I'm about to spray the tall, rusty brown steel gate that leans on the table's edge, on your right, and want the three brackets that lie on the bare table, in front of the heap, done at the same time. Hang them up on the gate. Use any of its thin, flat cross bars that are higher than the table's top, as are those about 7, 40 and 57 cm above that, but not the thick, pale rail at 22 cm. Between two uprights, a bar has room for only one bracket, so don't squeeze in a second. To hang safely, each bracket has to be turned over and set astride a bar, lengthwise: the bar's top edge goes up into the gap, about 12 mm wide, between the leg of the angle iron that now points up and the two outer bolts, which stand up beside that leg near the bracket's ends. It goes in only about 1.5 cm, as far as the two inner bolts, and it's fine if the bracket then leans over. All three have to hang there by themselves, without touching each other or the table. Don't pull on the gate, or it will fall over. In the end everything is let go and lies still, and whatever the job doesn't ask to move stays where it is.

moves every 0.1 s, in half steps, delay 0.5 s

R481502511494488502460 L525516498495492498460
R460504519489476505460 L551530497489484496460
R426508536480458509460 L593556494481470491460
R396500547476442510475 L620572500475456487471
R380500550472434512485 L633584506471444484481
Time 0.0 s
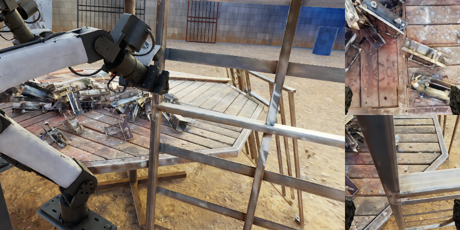C524 R492557428541555572587499451094 L375560497523589539586500449094

R376504545469432513500 L636584511471434484495
R374512541467430514500 L637580510473430483500
R375514539465430515500 L641578509472430481500
R381514532468434516500 L643574508474432481500
R387510527470440515500 L647566508475432478500
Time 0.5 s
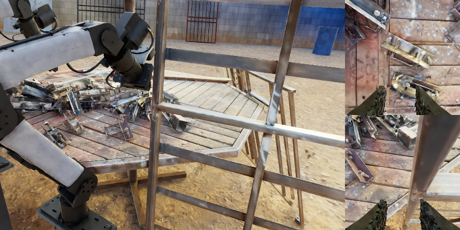C524 R477559438517567572598499479031 L396573494521594526592490461026

R402506516473448514500 L645556507477436477500
R415504510478454514500 L639552503477442477500
R435500502483466512500 L617542499480450478500
R448500496487474510500 L601536498481458482500
R464496492491482508500 L576522495485468485500
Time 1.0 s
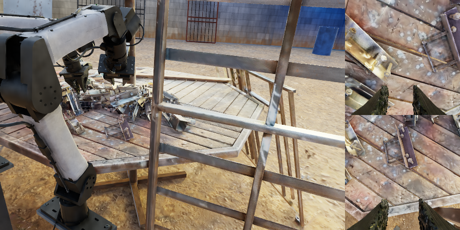C524 R456562449484581556598506520031 L422592493517597514599483499026

R474494490494488507500 L562514497488474488500
R478494490497492508500 L540506496492484491500
R481494491497492508500 L526500495492490492500
R481494491497494508500 L520496496496494495500
R482494493496494506500 L517496495496496495500
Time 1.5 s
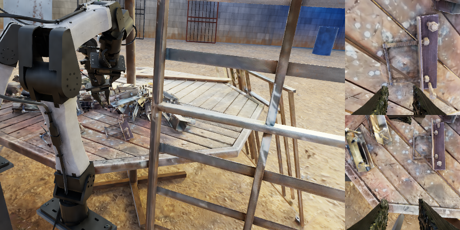C524 R448564451473585546593511535031 L440602494521597510594477524026

R484494494498494505500 L515498495
R489496496 L513500494
R495500498 L511502495
L509500496
L504500498
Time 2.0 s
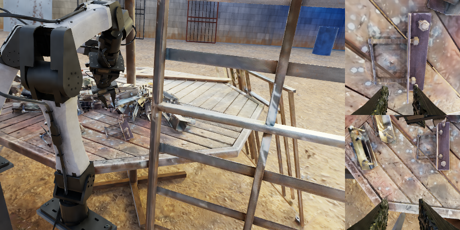C524 R447563451471585544592513537031 L443602494523597509592475531026

hold
hold
hold
L506514498
L514528496
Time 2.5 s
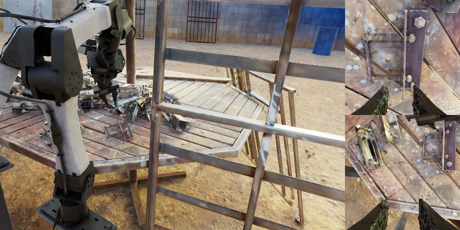C524 R445563450468584543591514539031 L445602493525597508591474532026

L524548494
L530564494
L524568496
L517564499
L508550503
L504536505
L499526503
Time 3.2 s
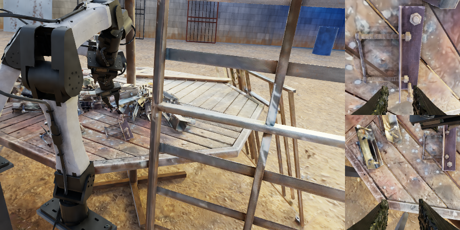C524 R445563450468584543591514539031 L449608492525597507591474532026

L496522502
L493520499
L492520497
L490520498
L490520498
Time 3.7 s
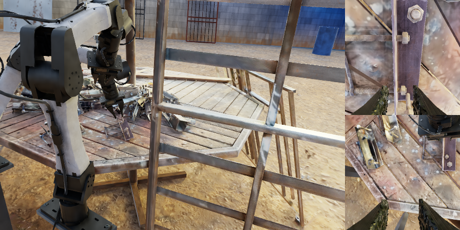C524 R445563450468584543591514539031 L452613493526596507591473532026

L492516497
L496510500
L498504501
hold
hold
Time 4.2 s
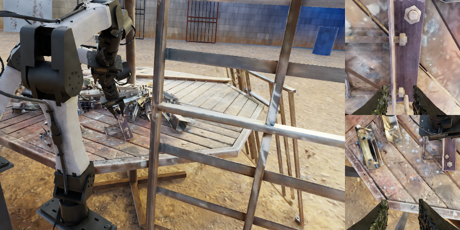C524 R445563450468584543591514539031 L452615493526596507591473532026

hold
L499512503
L502524504
L504530505
L507530506
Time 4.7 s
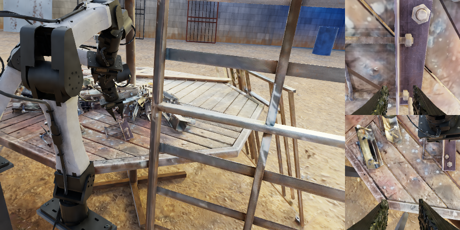C524 R445563450468584543591514539031 L451616492525597507591474532026

L507518506
L509514505
L509512505
L508514503
L506518504500498500493
L506518504500498500493
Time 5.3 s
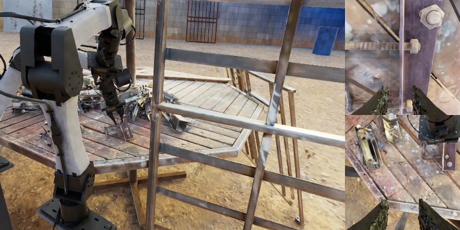C524 R445563450468584543591514539031 L451621493524597507591475532026

L506516504
L503510503
L501504502
hold
hold
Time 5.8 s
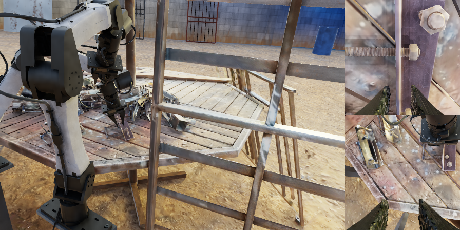C524 R445563450468584543591514539031 L453624493524597507591475533019

L501498502502500499480
L501498502502500499480
L500498500502500499495
hold
hold
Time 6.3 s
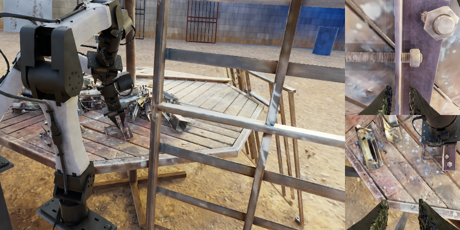C524 R445563450468584543591514539031 L453626493524597507591475533012

hold
L496468500
L491440499
L478390494506504498497
L465340489511506491497
L443310470529516477497
L435288456548526460497
L430306443562534447497
L447336449569538442497
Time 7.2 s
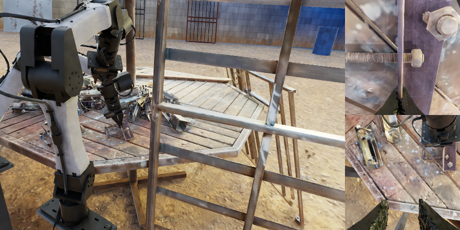C524 R445563450468584543591514539031 L452626493523597507591476533003

L465364459573540438497
L472370466575538437497
L485364470577538432497
L494350470581538426497
L516350471582538423497
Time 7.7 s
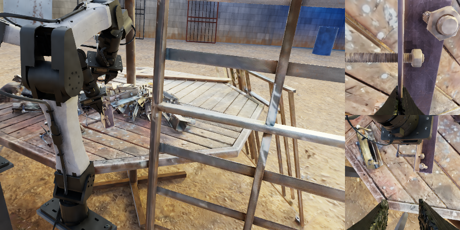C524 R446563450469584543591514539031 L432604479533592520592463517003

L528352468582538423497
L553360473579534425497
L570364476574530424497
L579362486566524426497
L578354490560520426497
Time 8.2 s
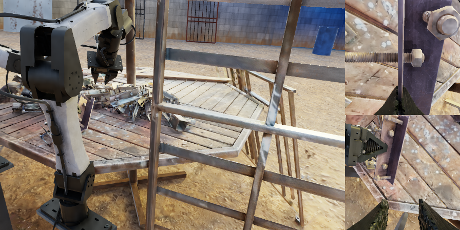C524 R446563450469584543591514539031 L418598466560572536580444479003

L569346498550514428497
L559346501541510432497
L544348505532506438497
L534354509524502444497
L528364510520500450497
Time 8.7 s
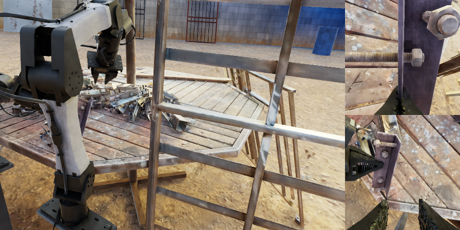C524 R446563450469584543591514539031 L424600457579549537561443445003

L525374507517500453497
L523378508516500456497
L522380506516502456497
L522384506515500459497
L519392505511500460497
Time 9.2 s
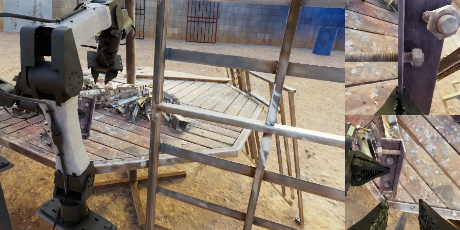C524 R446563450469584543591514539031 L428596457585537537552443436003

L518402505508500464497
L514416503506500469497
L512438502505500476497
L507462501503500486497
L504484500501500493497
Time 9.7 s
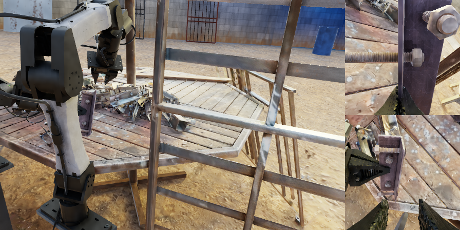C524 R446563450469584543591514539031 L429592457587530538549444433003

hold
hold
L500506500
L500508500
L499508498
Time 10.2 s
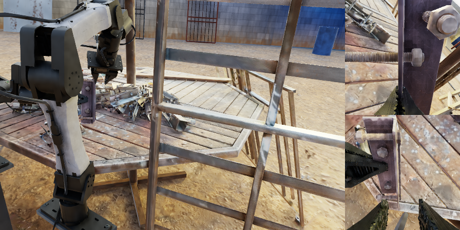C524 R446563450469584543591514539031 L432581458590517539541440432003

L499508498
L500508500
L500508500
L500508500
L500508500
L500508500
L500508500
R495518509501500497500 L500506500
R490534517503498497500 L500506500
R486552523 L500506500
R486558523501500497500 L500506500
R493536518 L500506500
R493528518506504498500 L500504500
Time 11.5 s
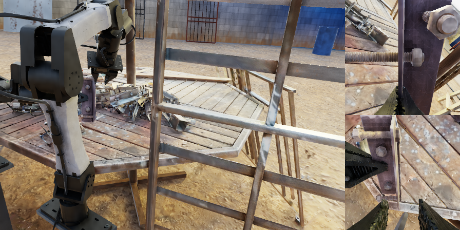C524 R446563451469584544591514539031 L432580457591516539540439431003

R495526518504506498500
R491530515
R493522509
R495522509
R496524506
